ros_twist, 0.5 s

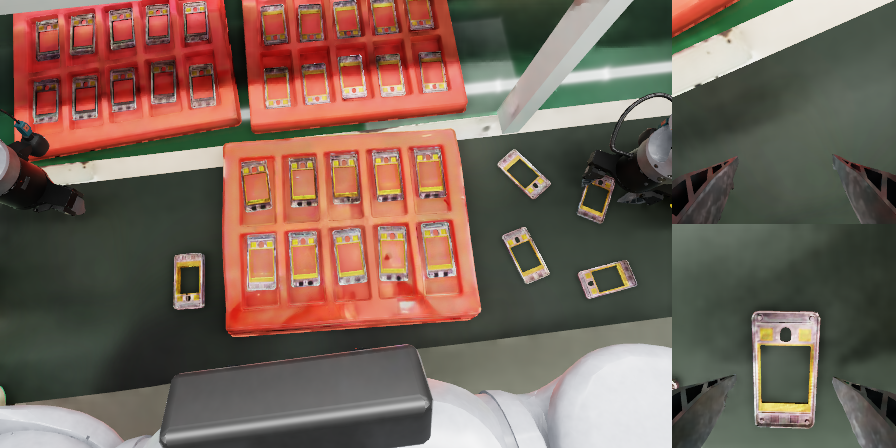R 302 -534 28, 0 0 -100, -52 -85 0, 67. L 361 397 108, 0 0 -100, -38 -93 0, 65. Camera 88 -18 831, 26 -3 -97, -12 -99 0

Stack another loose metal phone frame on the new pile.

right_twist: {linear: {x: -0.001, y: -0.001, z: -0.022}, angular: {x: 0.00, y: 0.00, z: 0.00}}
right_gripper: {position: 0.043}
left_twist: {linear: {x: 0.001, y: 0.001, z: 0.000}, angular: {x: 0.00, y: 0.00, z: 0.00}}
left_gripper: {position: 0.066}
